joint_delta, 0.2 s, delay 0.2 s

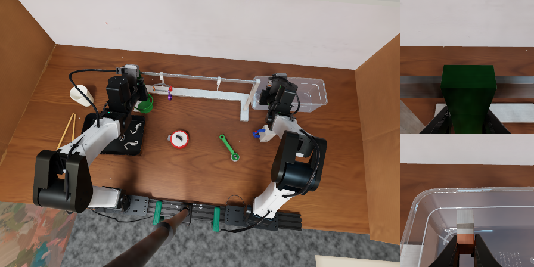R joints -6 111 62 19 -9 -5, 526 -300 124, 87 3 -50, 4 -100 1, 10. L joints -4 89 48 16 -2 -3, 461 231 198, 92 0 -40, 0 -100 1, 22. Camera 17 -44 871, 34 2 -94, 10 -100 1

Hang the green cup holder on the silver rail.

R500500500500500500535 L500502501500499500524
